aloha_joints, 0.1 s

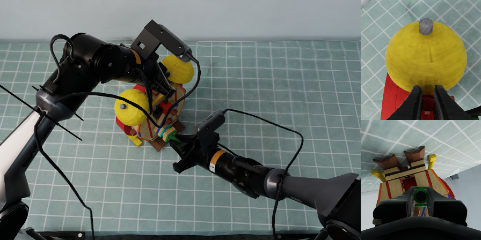R joints 46 96 -30 -10 -33 23, 263 10 99, 52 70 -49, -67 69 28, 16. L joints -33 94 -96 -11 62 15, 351 40 278, 39 -39 -83, -71 -70 0, 9. Camera -7 -3 852, 40 0 -92, 1 -100 0
[-0.579, 1.642, -1.669, -0.191, 1.088, 0.270, 0.09, 0.798, 1.677, -0.528, -0.172, -0.571, 0.406, 0.16]

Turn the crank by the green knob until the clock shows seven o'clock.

[-0.580, 1.642, -1.669, -0.191, 1.088, 0.270, 0.07, 0.821, 1.662, -0.528, -0.136, -0.552, 0.389, 0.11]
